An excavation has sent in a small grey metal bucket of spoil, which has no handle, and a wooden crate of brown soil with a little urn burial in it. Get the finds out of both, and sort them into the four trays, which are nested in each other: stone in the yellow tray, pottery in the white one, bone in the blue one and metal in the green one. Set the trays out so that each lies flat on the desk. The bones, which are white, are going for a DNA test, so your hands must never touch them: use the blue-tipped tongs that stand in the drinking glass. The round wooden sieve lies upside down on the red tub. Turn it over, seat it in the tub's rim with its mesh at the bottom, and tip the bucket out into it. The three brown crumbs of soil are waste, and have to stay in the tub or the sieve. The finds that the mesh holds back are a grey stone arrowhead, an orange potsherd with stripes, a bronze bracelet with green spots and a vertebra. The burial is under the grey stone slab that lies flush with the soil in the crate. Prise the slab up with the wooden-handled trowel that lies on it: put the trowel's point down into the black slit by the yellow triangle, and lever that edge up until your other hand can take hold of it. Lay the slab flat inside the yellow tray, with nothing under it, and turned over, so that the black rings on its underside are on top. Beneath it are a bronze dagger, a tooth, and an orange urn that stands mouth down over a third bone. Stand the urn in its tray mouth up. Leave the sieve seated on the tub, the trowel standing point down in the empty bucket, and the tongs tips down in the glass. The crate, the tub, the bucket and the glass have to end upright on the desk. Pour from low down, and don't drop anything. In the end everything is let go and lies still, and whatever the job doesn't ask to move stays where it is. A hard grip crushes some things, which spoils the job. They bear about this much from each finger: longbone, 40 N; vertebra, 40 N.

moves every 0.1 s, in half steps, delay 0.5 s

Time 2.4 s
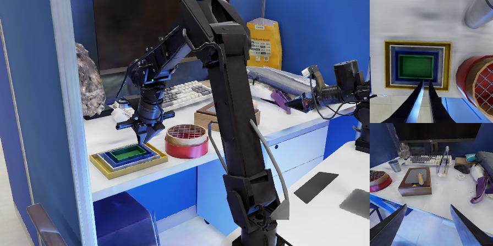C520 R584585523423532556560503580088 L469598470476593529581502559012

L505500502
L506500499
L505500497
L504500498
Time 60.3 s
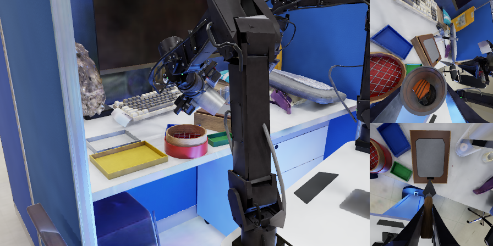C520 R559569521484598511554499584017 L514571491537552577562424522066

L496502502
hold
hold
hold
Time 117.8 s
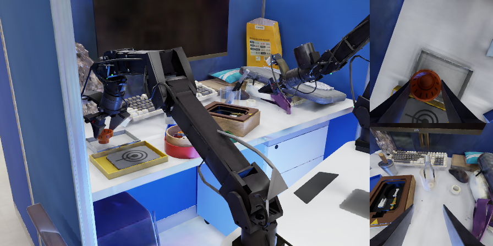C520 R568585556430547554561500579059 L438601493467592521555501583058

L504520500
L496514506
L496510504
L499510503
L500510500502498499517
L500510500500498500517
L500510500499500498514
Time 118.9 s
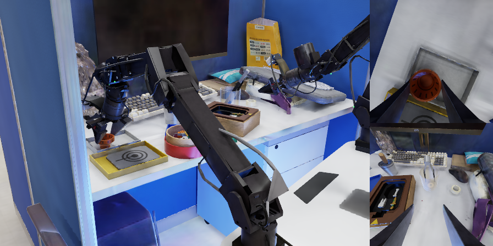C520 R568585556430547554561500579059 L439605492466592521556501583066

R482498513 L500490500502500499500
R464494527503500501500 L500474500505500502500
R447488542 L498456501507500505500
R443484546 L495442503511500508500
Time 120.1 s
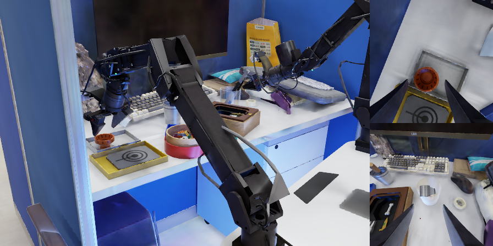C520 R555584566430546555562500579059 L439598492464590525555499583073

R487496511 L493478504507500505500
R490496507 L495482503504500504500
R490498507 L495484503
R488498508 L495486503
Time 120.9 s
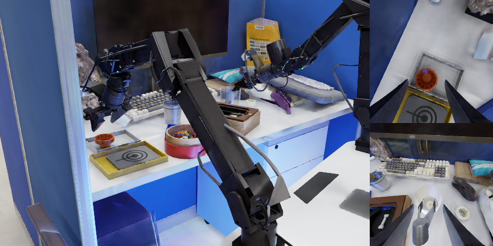C520 R549583571430545555562500578059 L438594493461587530555497583073

L496490502
L498494501
hold
hold
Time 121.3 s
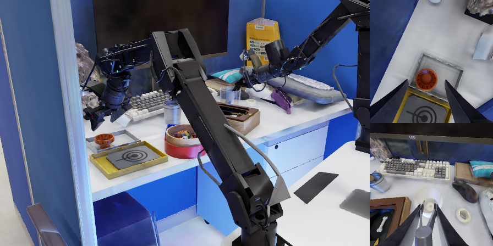C520 R548583572430545555562500578031 L438594493460587530555497583073

hold
hold
hold
hold
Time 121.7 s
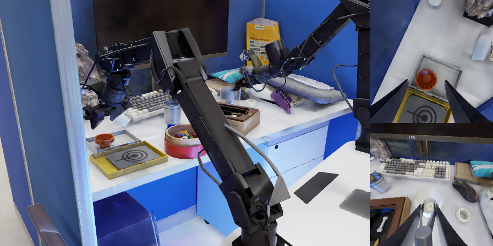C520 R548583572430545555562500578030 L438592493459586531555496583073

hold
R500476500497500495500
R501450502493500490500
R503412501488500484500
R505396497483500479500
R512392492485500478500
R515398486485498478500
R502440459490484485500
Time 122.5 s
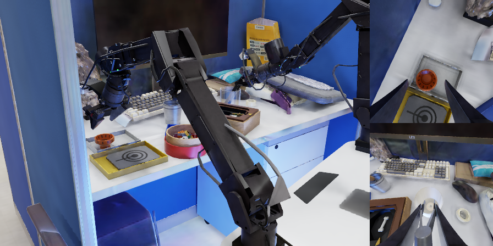C520 R548581572431546555562500578030 L438593493459586531555497583073

R485480434496468493500
R483508444497472495500
R478504446501470497500
R472502440501466497500
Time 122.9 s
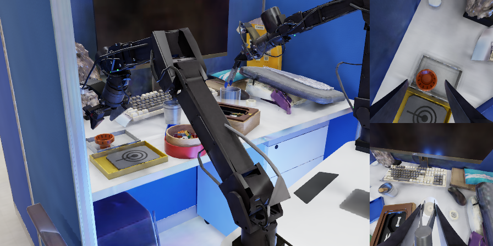C520 R547559573435556552562500578030 L438593493459586531555497583073

R477502449499470498500
R475504445499470498500
R472506438501464497500
R476504447499470498500
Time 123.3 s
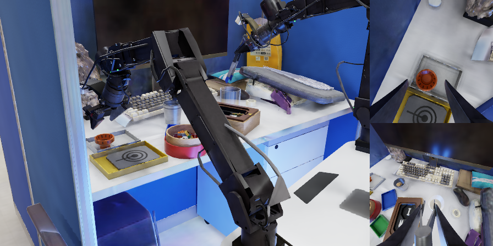C520 R545554565431559541551499586030 L438593493459586531555497583073

R478506446499468498500
R472508438501464497500
R477504449500470500500
R476504447499470498500
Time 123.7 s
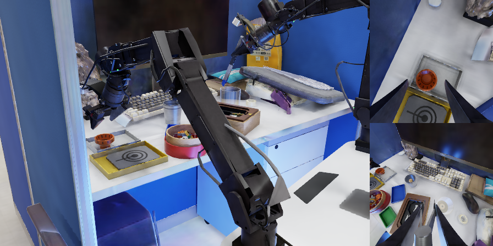C520 R540554556425560528534498594030 L438593493459586531555497583073

R471504441501464497500
R477504449499470498500
R478506446499468498500
R473504437499464498500
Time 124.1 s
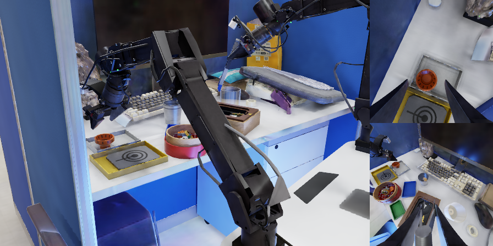C520 R534555545421560513515498599030 L438593493459586531555497583073

R478504446499470498500
R479504444499468498500
R473504437499464498500
R480504445497470499500
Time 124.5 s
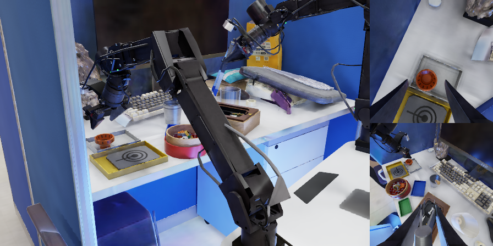C520 R529556537421561499497497600030 L438593493459586531555497583073

R481506444497468499500
R476504438499462498500
R482504446497470499500
R485504443496468497500
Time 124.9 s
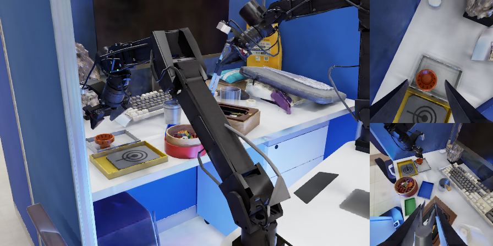C520 R524557528423562485478496598030 L438593493459586531555497583073

R475502436499462498500
R484504445496470497500
R487506442496468497500
R480502441496464497500
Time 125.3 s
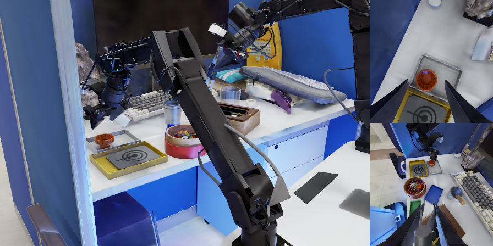C520 R519558518428562470459496591030 L438593493459586531555497583073

R484504445496470497500
R492506448496472496500
R491500455496474497500
R491502455496474497500
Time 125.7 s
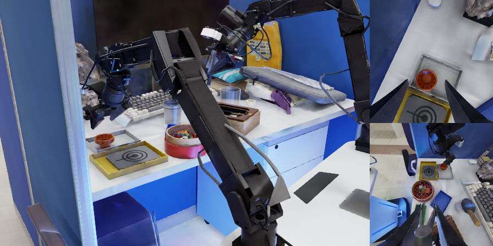C520 R514559509435563458443496582030 L438593493459586531555497583073

R495502458495478498500
R502500472495486498500
R504504480494490496500
R502508486494492496500
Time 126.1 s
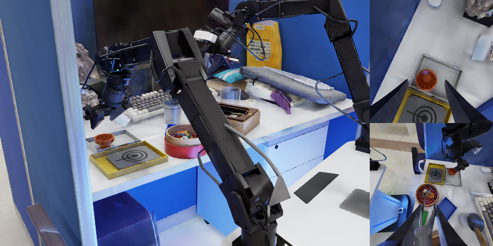C520 R509560501443564448430496572030 L438593493459586531555497583073

R501510484493492495500
R503508483493492495500
R503508483494492496500
R504508485494492496500
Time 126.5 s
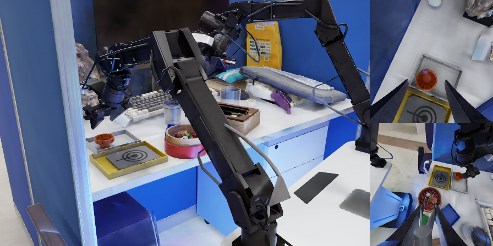C520 R507562496449564443423497564030 L438593493459586531555497583073

R505506487494494496500
R505500488494496496500
R506494490495496498500
R508494489495496498500
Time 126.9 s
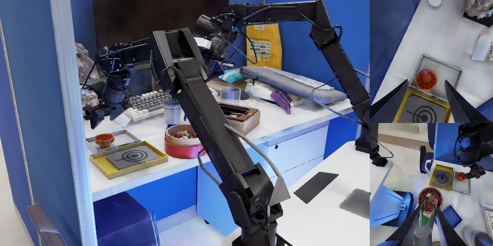C520 R506564495452565441421499562030 L438593493459586531555497583073

R508496489495496498500
R508496489495498498500
R505496493
R503496496
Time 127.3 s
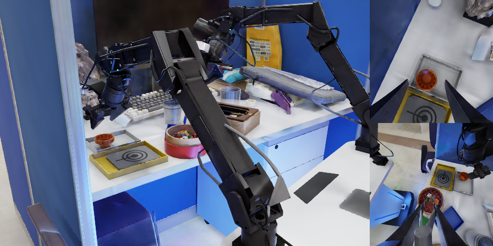C520 R505566494454565440420500560030 L438592493459586531555497583073

R504494498
R502496499
hold
hold
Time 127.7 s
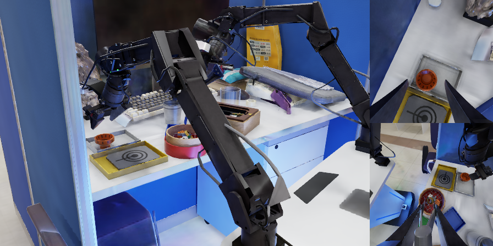C520 R506566493455565439420501560030 L438592493459586531555497583073

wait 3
R492504488504488507500
R483510475507476514500
R480528468507474514500
R482544469506478508500
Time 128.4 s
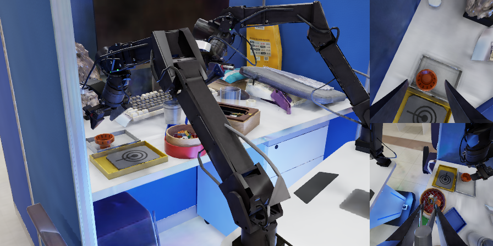C520 R506565493455564438420502559030 L438592493459586531555497583073

R484548481505488502500
R488548488505494497500
R491538495
R496532500
R497520504504502498470
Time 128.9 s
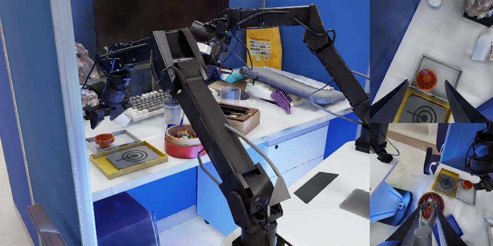C520 R504567489458563435413493549030 L438592493459586531555497583073

R497514504504502498470
R497510504504502498476
R499510503504500498476
R499510503504500498476
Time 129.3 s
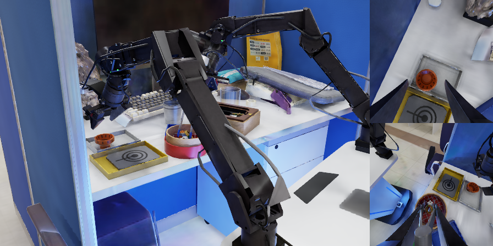C520 R502573486461564434411493545030 L438592493459586531555497583073

R500502500
R498496496
R502474499501500502490
R508454503496500506490
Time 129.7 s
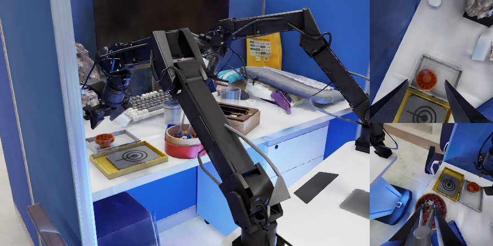C520 R502574486461564434411492545024 L438592493459586531555497583073

R512446505495500509490
R511438504495498512490
R504460500497498508490
R504482498
R504492498
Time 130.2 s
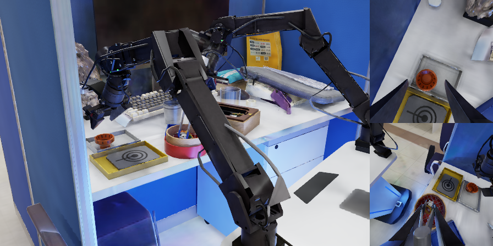C520 R502572486460565435411491545024 L438592493459586531555497583073

R504494498
R501494497
R501494497
R501494497
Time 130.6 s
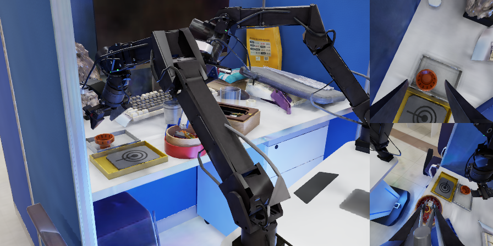C520 R503564487457562434412488546024 L438592493459586531555497583073

R502494499
R502496499
hold
hold
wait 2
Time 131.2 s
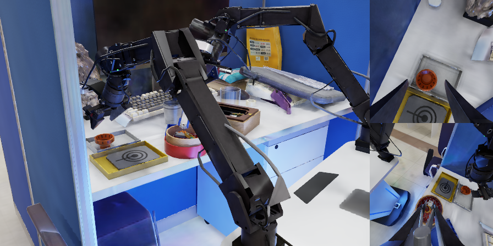C520 R503564487457562434412488545024 L438592493459586531555497583073

R496494520498510501490
R493486539499520503490
R488478562503530505490
R486476576505536506490
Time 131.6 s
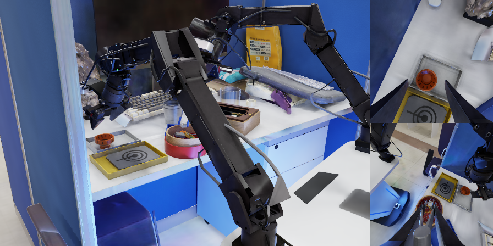C520 R503564486457561434412487545024 L438592493459586531555497583073

R489488555504526503490
R485500555503528501490
R483510564502532499490
R486508556504526498490
R485514559504528498490
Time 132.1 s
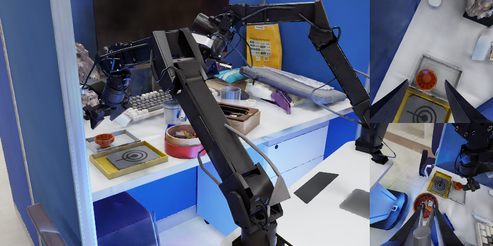C520 R502561494448560439418486556024 L438592493459586531555497583073

R481526561500530496490
R481524556501528497490
R482536549501522493490
R483550538500516491490
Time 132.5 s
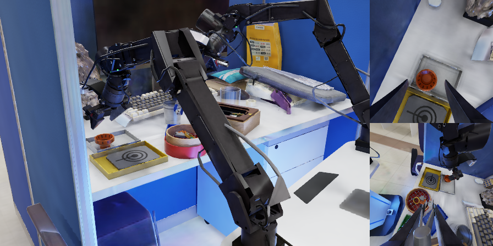C520 R500560504438560449429485568024 L438592493459586531555497583073

R484552530500514491490
R486542527501512493490
R488532521500510496490
R492530515500506496490
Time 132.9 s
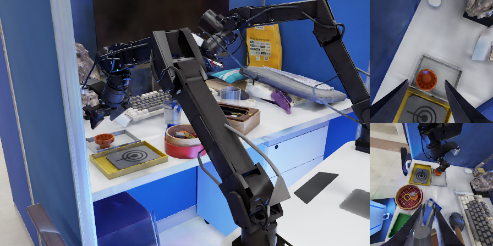C520 R498563514432561459440486578024 L438592493459586531555497583073

R493526512502504495490
R494528510502504495490
R495526509
R495524507
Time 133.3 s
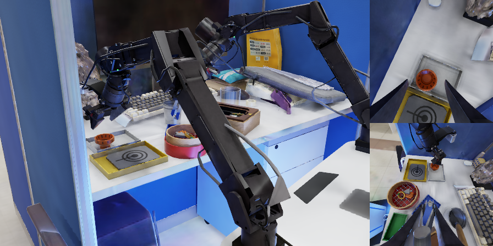C520 R496570518433563462444490582024 L438592493459586531555497583073

R493526508500504496490
R493524508
R495516507
R496508506
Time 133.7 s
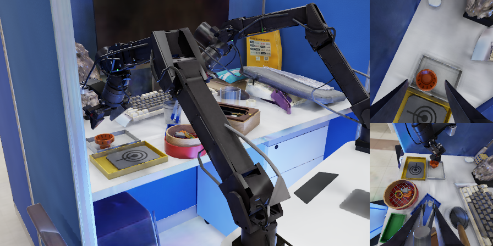C520 R496574519433564462445492583024 L438592493459586531555497583073

R496508506
R496508506
R496508506
R498506505
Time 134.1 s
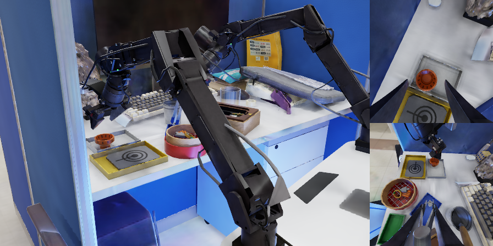C520 R495576519434565462445493583024 L438592493459586531555497583073

R499504503
hold
hold
hold
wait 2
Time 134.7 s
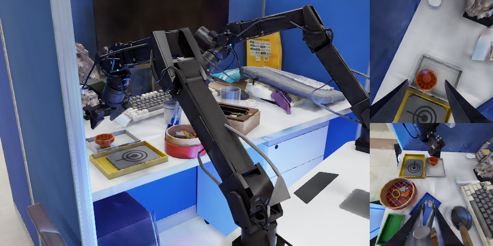C520 R495577520434566463446493584024 L438592493459586531555497583073

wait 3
R499508498
R499518498
R498522496500498500490
R498524496
R498516496
R499510498
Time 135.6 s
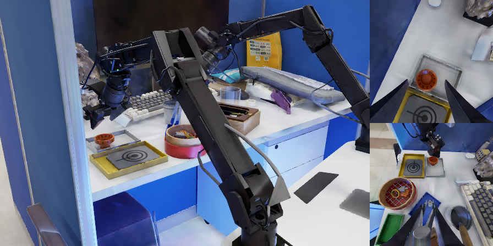C520 R495578520434566463446493584024 L438592493459586531555497583073

R499506498500498500514
R502506499
R502506499
R502502499502500499492
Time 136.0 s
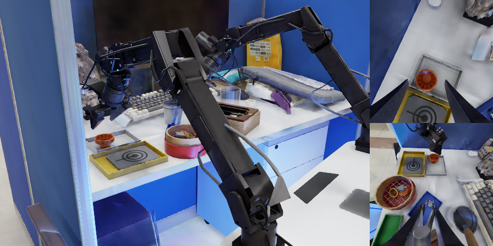C520 R495582519434566463446493584024 L438592493459586531555497583073

R502502499502500499491
R502500499500500500494
hold
hold
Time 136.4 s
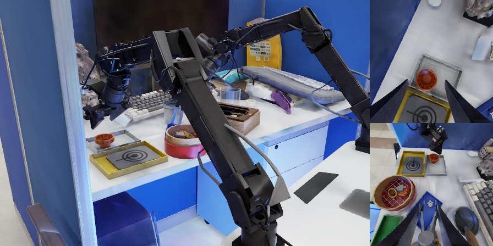C520 R495583519434565463446493584036 L438592493459586531555497583073

hold
R506478499502500504500
R510456497503502505500
R528438502503514505500
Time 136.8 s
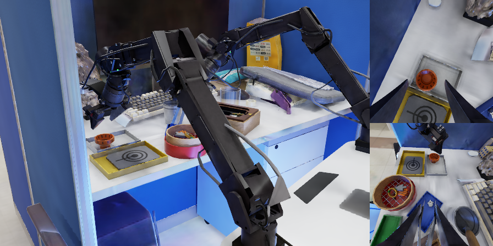C520 R495583519434566463446493584030 L438592493459586531555497583073

R543434506501526506500
R535448507500524504500
R535452512498528505500
R546454513496534502500
R535460512497528504500
R533456513497530504500 L521498498498498496500
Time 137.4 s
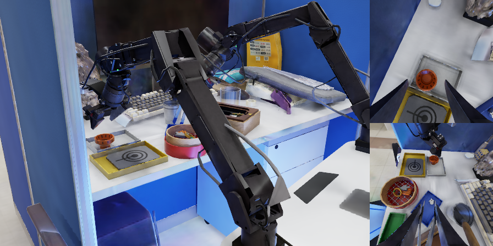C520 R499576518432565467450491586030 L438592493459586531555497583073

R545460514496534502500 L545496496496496493500
R546460513497536499500 L569494495494496487500
R538466513497532499500 L577492493491494487500
R534480510495528498500 L577496489490494485500
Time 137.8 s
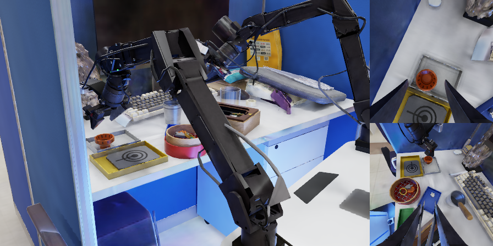C520 R508568519427565479465491593030 L438592493459586531555497583073

R536488509494528496500 L576496487490492485477
R534488510496528496500 L576496487490492485477
R534490510496528496500 L579496488490492485487
R533496513495528494500 L581496487489494483500
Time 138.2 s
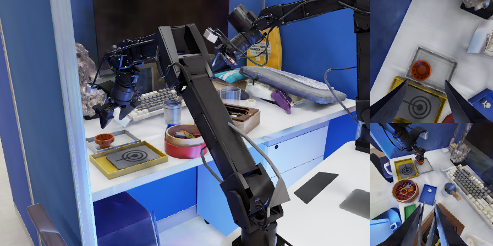C520 R516561521424564493484491598030 L447592493463589528554496584073

R533500513495528494500 L580496485489492483500
R532502511495528494500 L581496487489492483500
R532506511494528492500 L581494489490492485500
R530510512494528492500 L583494488489494483500
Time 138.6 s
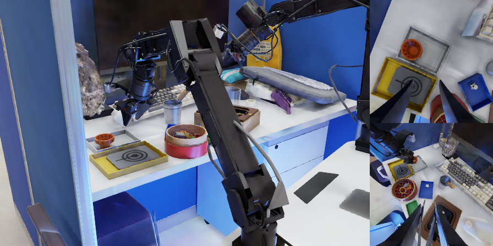C520 R523559522426567504500494600030 L461590492471593522551496586052

R530512512493526490500 L582494486491494482500
R529512513494526492500 L576494487492492484500
R525510510495524494500 L565496488491492487500
R521508510496520496500 L555498489492494488500
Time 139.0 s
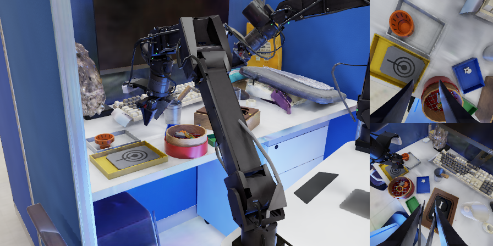C520 R529559524430570514517496599030 L476590490478596515548497588051

R517506507496516496500 L545500491493496490500
R512502507498514496500 L536502491493496490500
R508500507499510498500 L525500492495498494500
R510502506499510498500 L517510494493498495500
